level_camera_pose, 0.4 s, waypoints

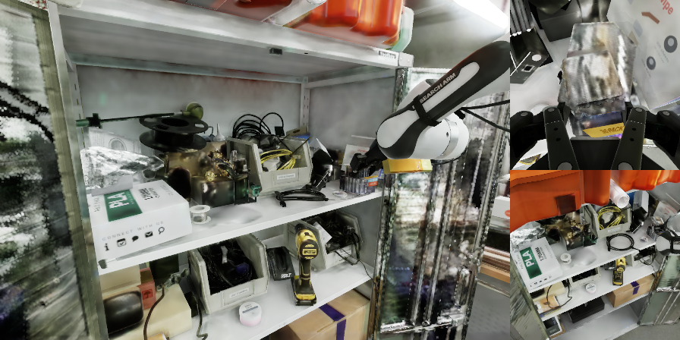R 349 184 793, -17 73 66, 97 2 24, 55. Camera 572, 0 21 98, 100 0 0
R587546448483573566597502524055

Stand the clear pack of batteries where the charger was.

R588542446482571568597500525016
